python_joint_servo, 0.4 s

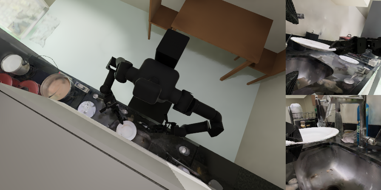R joints 27 -30 -9 -116 -120 49 -14, 327 -112 131, 52 78 -33, -24 -24 -94, 3. L joints 16 74 -37 -119 -43 -17 26, 275 87 147, 47 -87 -13, -31 -3 -95, 94. Camera 280 71 1357, -22 -12 -97, -47 88 0
right.servo_j([0.479, -0.531, -0.149, -2.018, -2.092, 0.856, -0.251])
right.gripper.move(0.003)
left.servo_j([0.286, 1.285, -0.642, -2.083, -0.756, -0.296, 0.449])
left.gripper.move(0.094)

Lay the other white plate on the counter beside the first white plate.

right.servo_j([0.465, -0.627, -0.168, -1.884, -2.363, 0.887, -0.326])
right.gripper.move(0.000)
left.servo_j([0.409, 1.260, -0.613, -2.099, -0.686, -0.081, 0.660])
